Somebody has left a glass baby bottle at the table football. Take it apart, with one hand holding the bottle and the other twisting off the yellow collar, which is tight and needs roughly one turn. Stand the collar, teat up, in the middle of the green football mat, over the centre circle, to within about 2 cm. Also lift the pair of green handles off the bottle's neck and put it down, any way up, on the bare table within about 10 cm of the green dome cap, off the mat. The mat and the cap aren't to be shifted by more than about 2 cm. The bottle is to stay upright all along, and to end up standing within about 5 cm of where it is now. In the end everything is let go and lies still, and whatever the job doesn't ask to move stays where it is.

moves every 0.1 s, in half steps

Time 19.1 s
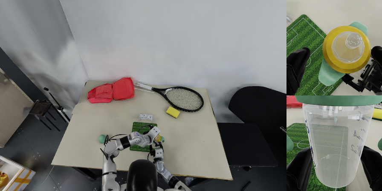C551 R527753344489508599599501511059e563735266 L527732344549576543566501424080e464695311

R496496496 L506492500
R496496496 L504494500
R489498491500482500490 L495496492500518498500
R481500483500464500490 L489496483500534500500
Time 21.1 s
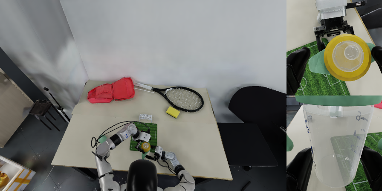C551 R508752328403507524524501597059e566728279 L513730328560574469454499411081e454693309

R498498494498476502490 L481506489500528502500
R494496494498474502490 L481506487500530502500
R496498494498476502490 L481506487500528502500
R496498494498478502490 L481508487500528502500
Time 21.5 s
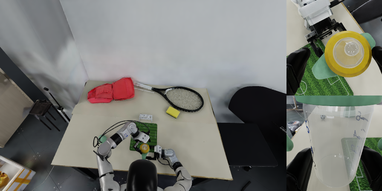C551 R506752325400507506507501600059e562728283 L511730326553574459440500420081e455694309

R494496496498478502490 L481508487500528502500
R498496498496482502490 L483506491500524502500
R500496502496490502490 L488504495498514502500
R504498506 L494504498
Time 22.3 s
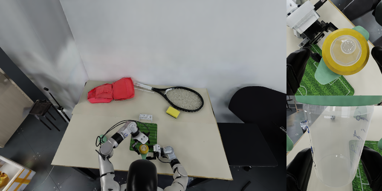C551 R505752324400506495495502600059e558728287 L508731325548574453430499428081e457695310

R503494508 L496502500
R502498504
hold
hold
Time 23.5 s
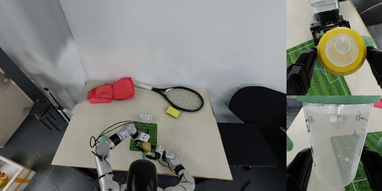C551 R509752328403506525525503597059e566728279 L511731328559575468453500412060e453692309

R519498519502544500490 L523498518498452500490
R522496520504546500490 L522496520498454500490
R522496522504546500490 L524494520500454500490
R522492522504546500490 L524494522500452500490
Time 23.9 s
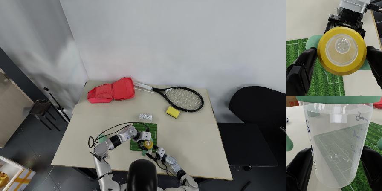C551 R513753333416507553554503584059e570728272 L515732333565575488483499402060e452690308

R524492520504544498490 L524492522500452500490
R523492518504544500490 L522492520500454498490
R524494520504546500490 L524492520500454500490
R526494520504548500490 L522492520500454500490
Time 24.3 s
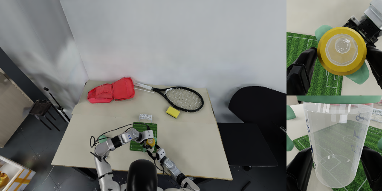C551 R517753336433507574575503567059e571728268 L519731337565575507511499401060e453691309

R523496518504546498490 L521494518500454500490
R525494518504546498490 L521492518500454498490e521522508
R525494518504546498490 L521492518500454498490e525524508
R525494518504546500490 L520486521500454498490
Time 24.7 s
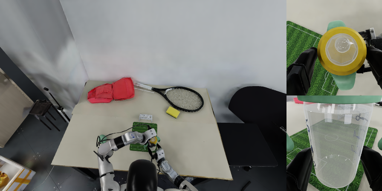C551 R521753340456508590590502544059e569731266 L523732340560576525538500407060e457694310

R525492518504546500490 L521484518500456498490
R527496516504548498490 L521484518498456498490
R529498514502546496490 L519482519498456498490
R523498510502538496490 L519482513498462498490e538526505
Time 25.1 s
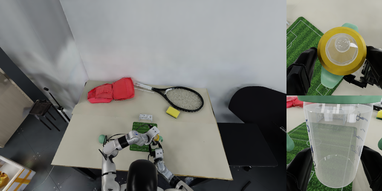C551 R526753344482509598598502518059e565734266 L526730344551576540561501421060e463696311

R521496508504532498490 L517482511500470498490e536528503
R512492505506524498490 L509478513502474498490
R511492507506522498490 L507478514502476498490
R513492507504522496490 L511480509500478498490
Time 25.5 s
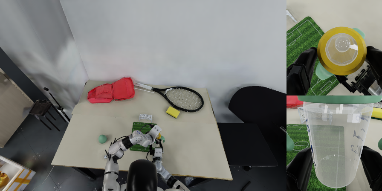C551 R528753345498509600600502501059e561736267 L528728345544576548573501431060e469701311

R511492507504522496490 L509480511502478498490
R508492503504514496490 L505484510502484498490
R502492500506506498490 L502490504502492498490
R500492498506502498490 L502494500
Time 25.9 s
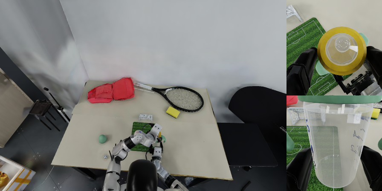C551 R530753346506509599600501494059e559737268 L529726347540576552579501438060e473703311

R498492498 L506496496
R498490498 L506496496
R498490498 L506496496
R498492498 L506496496
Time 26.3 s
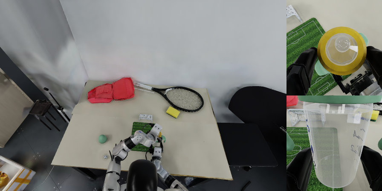C551 R530752346507507599600500493059e559738268 L529726347540575552579501438060e473703311

R498496496 L504498498
hold
hold
hold
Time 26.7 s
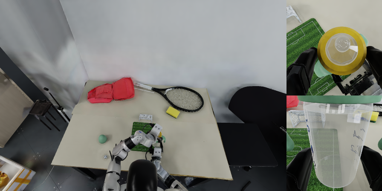C551 R530752346507507600600500493059e560737267 L529726347541575552578501438060e473703311

hold
R505500484500484500490 L475496518500512500490
R512500467500470500490 L452492534500524500490
R513500459498464500490 L432496551502526504490
R505498464498464504490 L430504551502524504490
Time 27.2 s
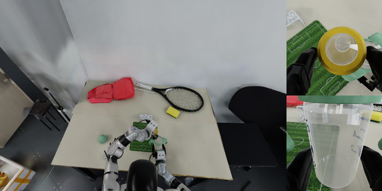C551 R532753341494507600600498506059e565734263 L523725351548575546571498430060e467700311

R504496470500470504490 L433510549500520506490
R502498474500470504490 L439530543500518506490
R498498474498468504490 L449548540502516504490
R499498480498474504490 L458548533502512502490
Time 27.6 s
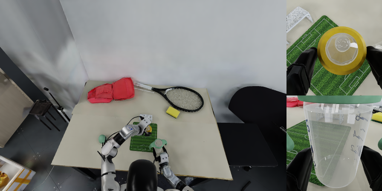C551 R531751336472506596596499528059e571729259 L513730358553576539561498421060e460697311

R499502482498474502490 L472560522502506502490
R495504480498472502490 L485570513
R499506482498474500490 L489566511
R499506480496474500490 L495560510
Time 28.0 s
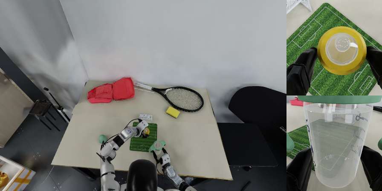C551 R529751332455506589589499545059e574726259 L511742359553576537559498420060e458703310

R499506482496474500490 L497560508
R499506484496476500490 L494562506
R501504492498486502490 L495536508
R508502499 L495530508
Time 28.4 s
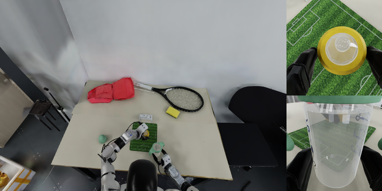C551 R528752329444506582582500557059e575725259 L511752359554575538559498420060e459708309

R510502503 L494530506
R508502503 L492532507
R508500505 L492526507
R508500505 L494520506
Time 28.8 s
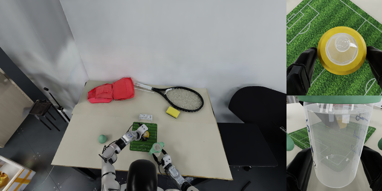C551 R528752329443506582582501557059e575725259 L511756359554575538560498420060e460710308

R506500504 L494518504
R506502502 L494518504
L492520505
L494520504
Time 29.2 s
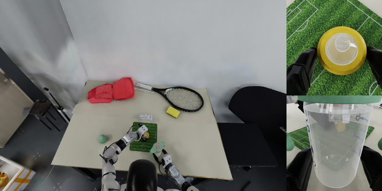C551 R529752330444506583583501556059e575724259 L511759359554575538560498420060e460711308

L492516505
L494508502
L492504503
L494504502
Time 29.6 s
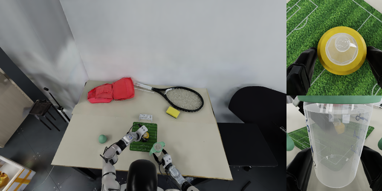C551 R529752330444506583583501556059e575724259 L510761360553575538560499420060e461712308

L494502502
L494502502
L494502502
L496502502
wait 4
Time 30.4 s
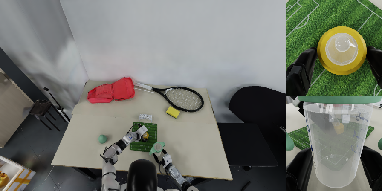C551 R529752330444506583583501556059e575724259 L510761360553575539560499420060e460712308

L500500500500500500522
L500500500500500500522
L500500500500500500518
hold
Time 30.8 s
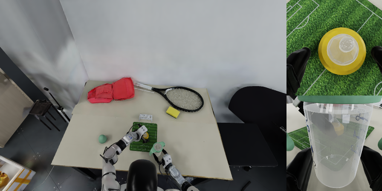C551 R529752330444506583583501556059e575724259 L510761360553575539560499420080e460712308

hold
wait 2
L494466496500502500500
L489432493500504500500
L497406482500508498500
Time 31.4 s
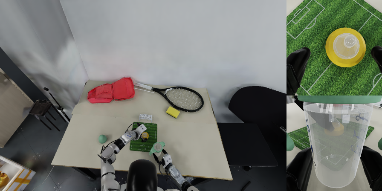C551 R529752330444506583583501556059e575724259 L507754360552576539559501419080e457708308

L506400473500508496500
L513402457498512498500
L532402440496520498500
L543406427496526498500
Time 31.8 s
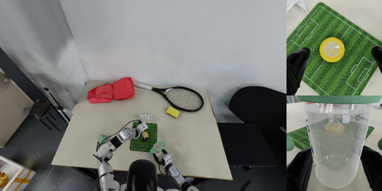C551 R529752330444506583583501556059e575724259 L510737353555576535552501415080e454700309

L542412421498526498500
L538436417498524498500
L532456421498520498500
L527468428498518496500
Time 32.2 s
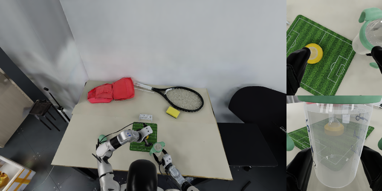C551 R529752330444506583583501556059e575724259 L516727341559576527540501409080e454696309

L519476453498512496500
L517484459498512496500
L513492465500508498500
L517494461500510498500
